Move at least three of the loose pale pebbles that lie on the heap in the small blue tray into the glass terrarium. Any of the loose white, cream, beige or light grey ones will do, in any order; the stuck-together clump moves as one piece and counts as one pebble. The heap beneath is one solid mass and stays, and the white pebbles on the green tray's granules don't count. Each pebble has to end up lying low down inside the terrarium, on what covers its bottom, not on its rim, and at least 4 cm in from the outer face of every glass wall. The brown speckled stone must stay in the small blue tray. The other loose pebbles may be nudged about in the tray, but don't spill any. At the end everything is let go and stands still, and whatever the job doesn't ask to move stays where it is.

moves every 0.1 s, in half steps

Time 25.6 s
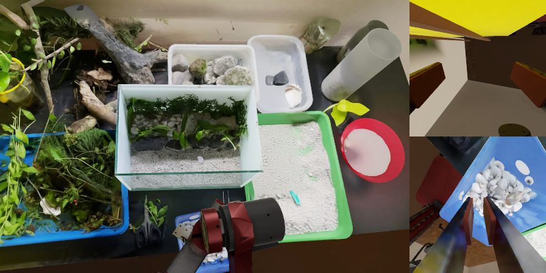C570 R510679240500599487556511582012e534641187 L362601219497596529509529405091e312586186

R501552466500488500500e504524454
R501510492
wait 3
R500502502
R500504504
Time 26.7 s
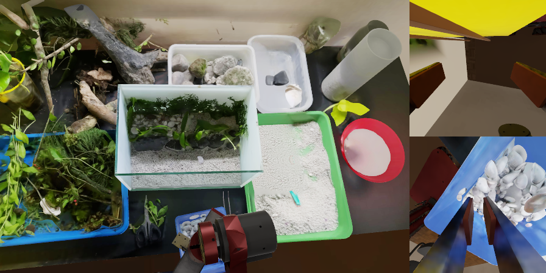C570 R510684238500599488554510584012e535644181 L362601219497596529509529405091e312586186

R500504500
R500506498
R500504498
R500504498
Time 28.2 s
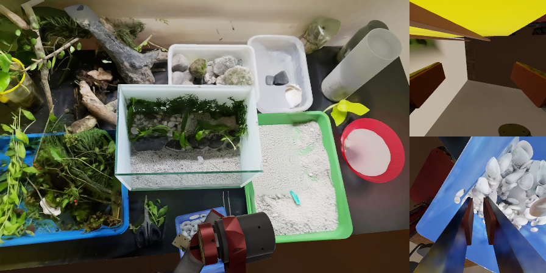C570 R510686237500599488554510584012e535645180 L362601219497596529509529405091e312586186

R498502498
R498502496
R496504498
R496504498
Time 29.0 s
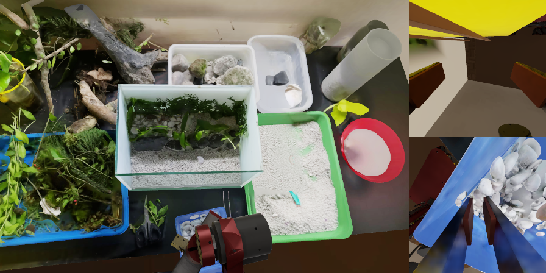C570 R510687237500599488554510584012e535645179 L362601219497596529509529405091e312586186

R502504500
R502504500
R502504500
R502506500
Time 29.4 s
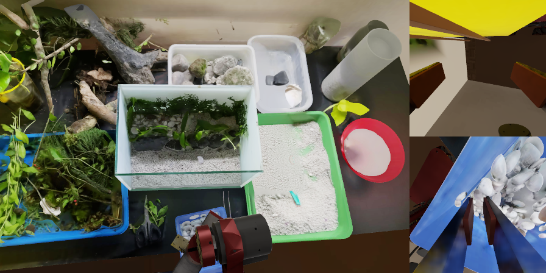C570 R510688237500599488554510584012e536645179 L362601219497596529509529405091e312586186

hold
R500502500
R498504500
R498506500
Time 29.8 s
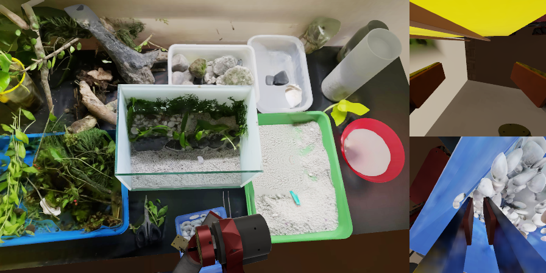C570 R510688237500599488554510584012e536646179 L362601219497596529509529405091e312586186

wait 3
R500498500
R500496498
R500496498
hold
hold
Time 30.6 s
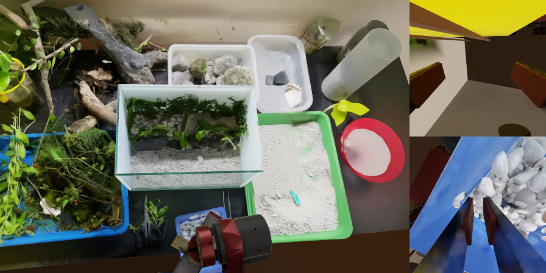C570 R510688236500599488554510584012e536646179 L362601219497596529509529405091e312586186

hold
R500498500
R500496502
R500496502
R500496502
R500494500
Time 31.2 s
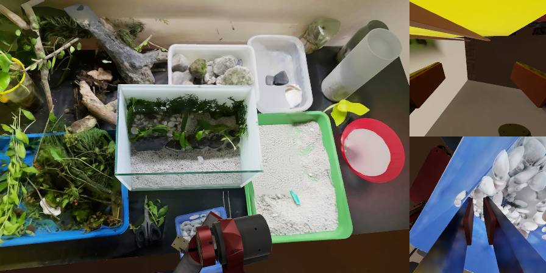C570 R510688236500599487554510583012e536646179 L362601219497596529509529405091e312586186

R500494500
R500496502
R500496502
hold
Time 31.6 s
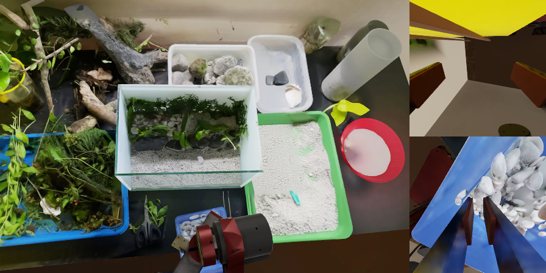C570 R510687237500599488554510583012e536645179 L362601219497596529509529405091e312586186

R500500500
R500502498
R500504498
R502504500
R502504500
R500506498
R500506498
hold
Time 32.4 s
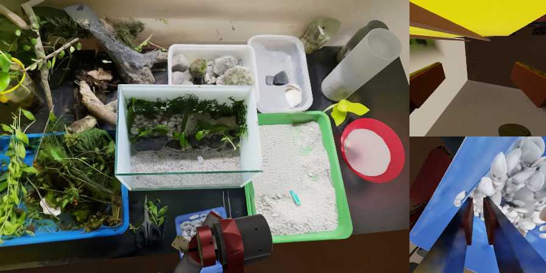C570 R510688237500599488554510583012e536645179 L362601219497596529509529405091e312586186

R498502500
R498504498
R498504498
R500504502
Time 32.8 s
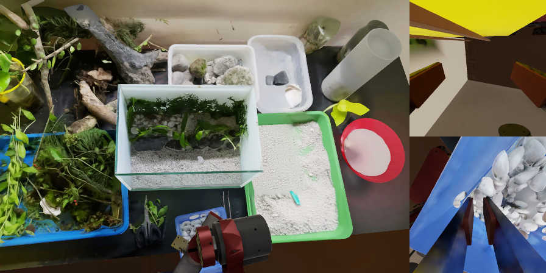C570 R510688236500599488554510584012e536646179 L362601219497596529509529405091e312586186

R502502504
R500500500
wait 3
R500498502
R500496502
R500496500
R500496502
R500494502
R500494500
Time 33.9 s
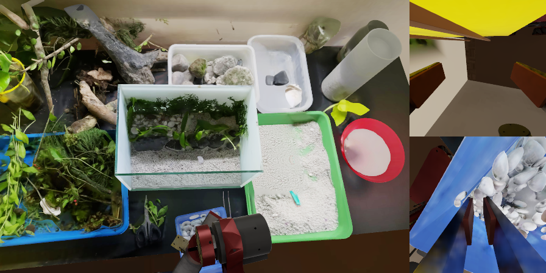C570 R510688236500599487554510584012e536645179 L362601219497596529509529405091e312586186

R500496500
R500496500
R500496502
R502500500
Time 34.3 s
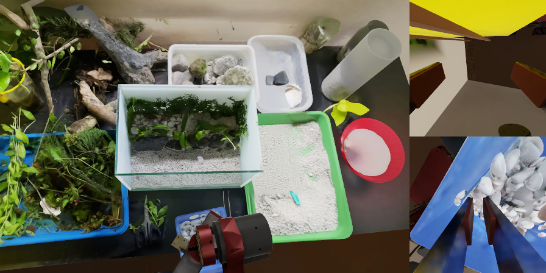C570 R510687237500599488554510583012e536645179 L362601219497596529509529405091e312586186

R502504500
R500504500
R500504498
R500504498
R500504500
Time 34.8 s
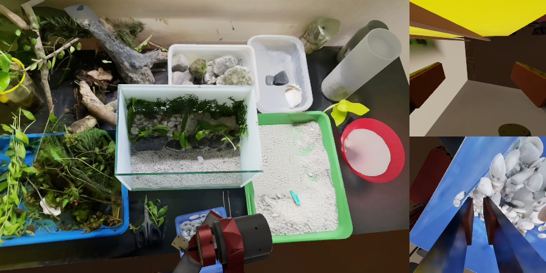C570 R510688237500599488554510584012e536645179 L362601219497596529509529405091e312586186

R500504500
hold
R500502500
R498504498
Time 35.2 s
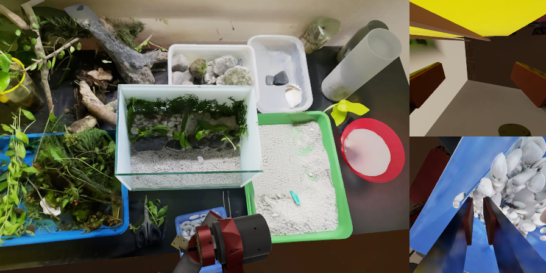C570 R510688237500599488554510584012e536646179 L362601219497596529509529405091e312586186

R498504498
R500502502
R500500500
R500500500
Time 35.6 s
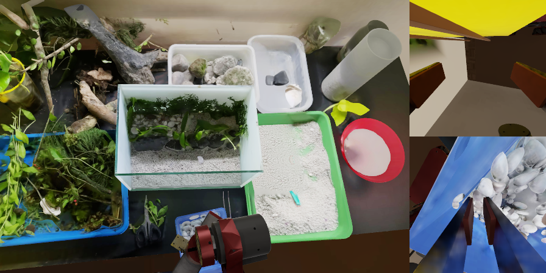C570 R509689237500599488554510584012e536646179 L362601219497596529509529405091e312586186

R502500500
R500496500
hold
hold
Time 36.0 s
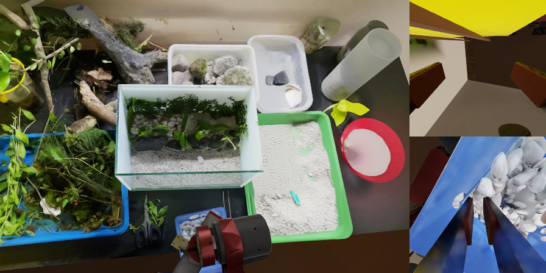C570 R509688237500599488554510584012e536646179 L362601219497596529509529405091e312586186

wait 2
R500498500
R500496500
R500496502
R500496502
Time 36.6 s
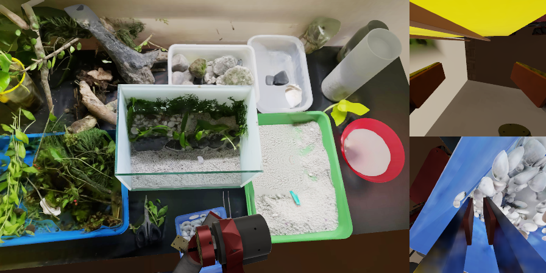C570 R510688236500599488554510584012e536646179 L362601219497596529509529405091e312586186

R500494500
R500494502
R500496502
hold
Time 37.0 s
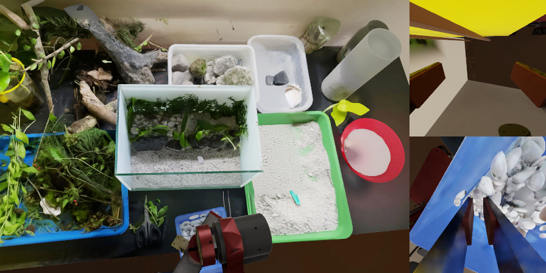C570 R510688237500599488554510583012e536645179 L362601219497596529509529405091e312586186

hold
R500502500
R502504500
R500504498
R500506498
R500506500
R500504500
R500504498
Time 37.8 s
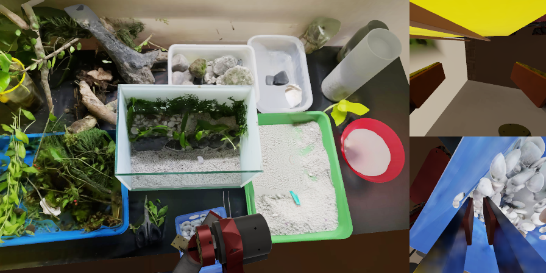C570 R510688237500599488554510584012e536645179 L362601219497596529509529405091e312586186

R498504498
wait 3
R500498500
R500496500
hold
R500498500
R500496500
R500494502
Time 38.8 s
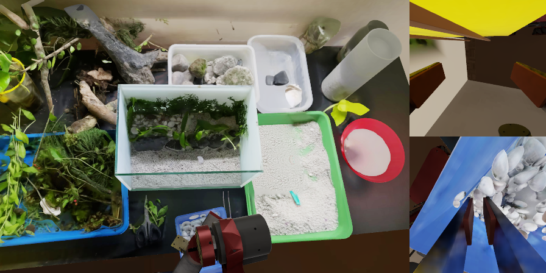C570 R510688236500599488554510584012e536646179 L362601219497596529509529405091e312586186

R500494502
R500496502
R500496502
R500494502
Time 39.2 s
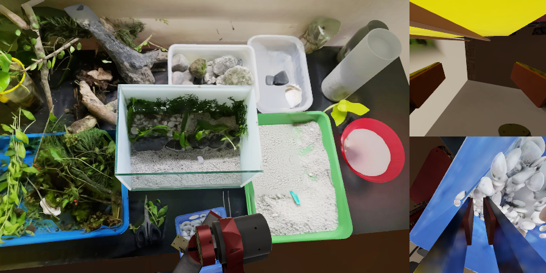C570 R510688237500599487554510584012e536645179 L362601219497596529509529405091e312586186

R500496500
R500500500
R500504498
R500504498
R500504498
hold
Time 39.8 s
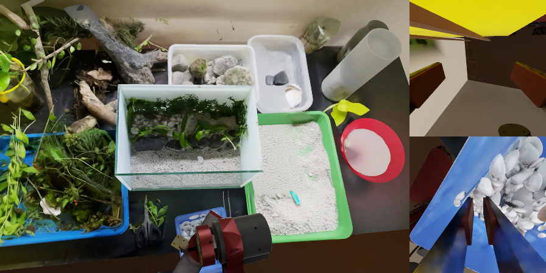C570 R510688237500599488554510584012e536645179 L362601219497596529509529405091e312586186

hold
R500502500
R500504500
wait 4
R500502500
R500504500
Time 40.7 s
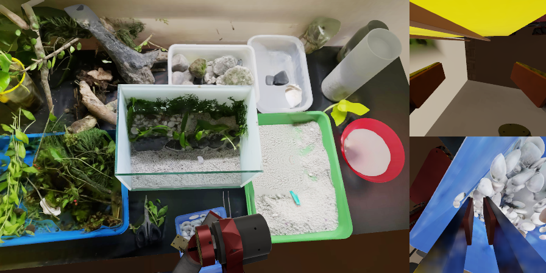C570 R509688237500599488554510584012e536645179 L362601219497596529509529405091e312586186

hold
R500502500
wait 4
R500502502
hold
hold
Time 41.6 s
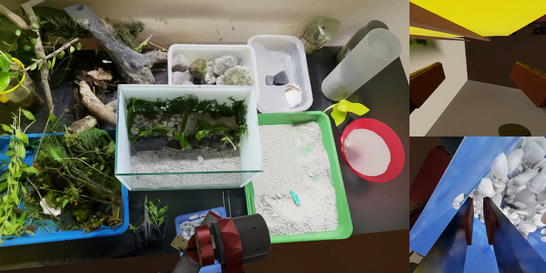C570 R509688237500599488554510584012e536645179 L362601219497596529509529405091e312586186

hold
R500498500
R500496498
hold
hold
hold
R502500502
R502500504
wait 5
R498500502
hold
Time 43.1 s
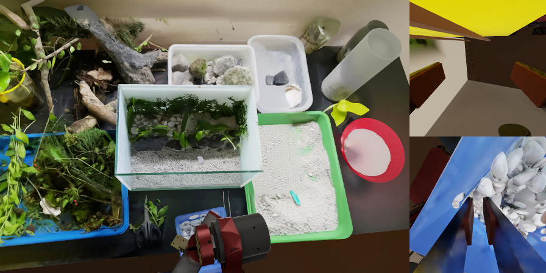C570 R509688237501599488554510584012e536645179 L362601219497596529509529405091e312586186

hold
hold
hold
R500500500502500500494
R500500500500500500494
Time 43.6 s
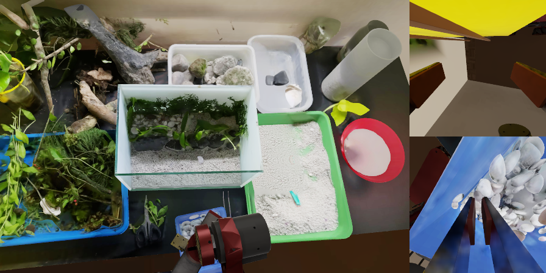C570 R509688237500599488554510584008e536645179 L362601219497596529509529405091e312586186

hold
hold
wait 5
R502496498
R504494498
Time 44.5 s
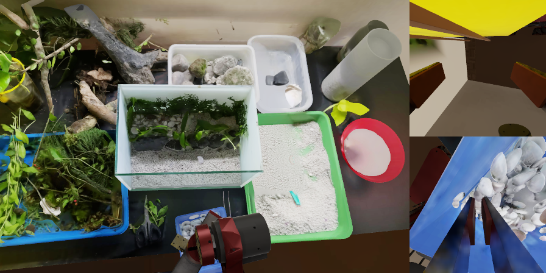C570 R510688237500599488554510584008e536645179 L362601219497596529509529405091e312586186

R506484501
R506476505
R502460504
R500444500
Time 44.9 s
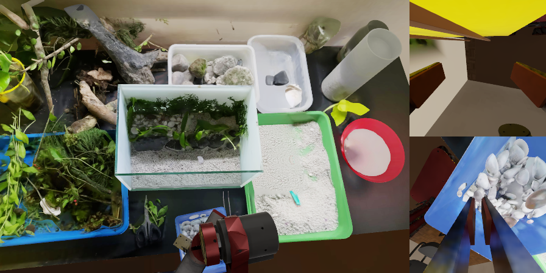C570 R511682237501599487554510583008e535644182 L362601219497596529509529405091e312586186

R499428512504508500500
R498418526506518499500
R497424536506524499500
R496434544508530499500
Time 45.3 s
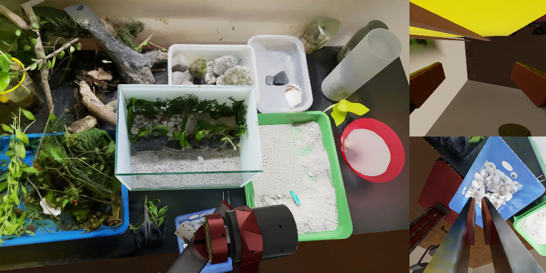C570 R510665243500600492566506575008e531637189 L362601219497596529509529405091e312586186

R496436546508532499500
R496438544508532499500
R496438544508532499500
R494436546508530499500
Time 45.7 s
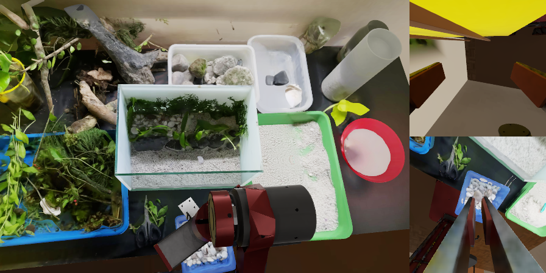C570 R510654252500600497581502558008e528629197 L362601219497596529509529405091e312586186

R494436546508530501500
R496438546508532501500
R495442550512530501500
R495444554514528503500
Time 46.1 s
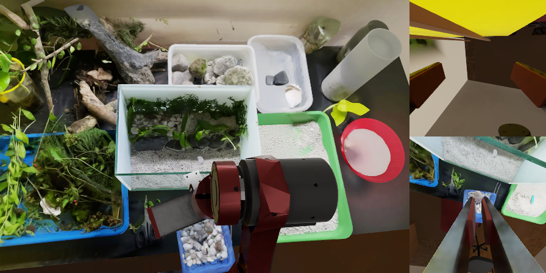C570 R509639263499600505594499534008e525619205 L362601219497596529509529405091e312586186

R497448556516528503500
R497452558520526504500
R496456560520524506500
R496460560520522506500
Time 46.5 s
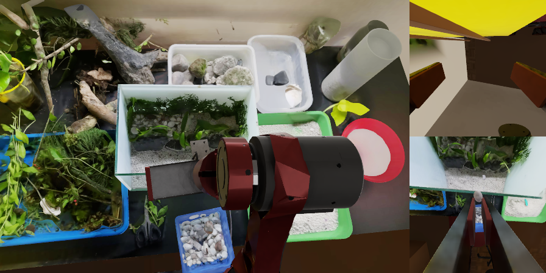C570 R508629276498598520599499514008e524612209 L362601219497596529509529405091e312586186

R498466548518518506500
R499472536514514505500
R498486520506508503500
R500498504
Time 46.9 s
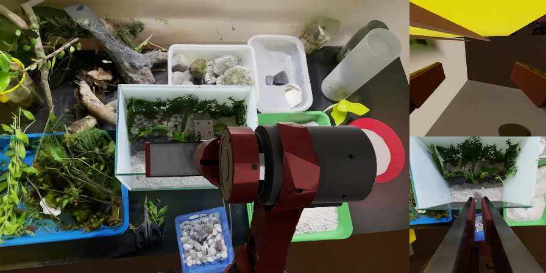C570 R508625283498596527600501505008e524610211 L362601219497596529509529405091e312586186

hold
hold
R499514508e504504502
R498552526496498498500e513514507
R496602544490498495500e527524513
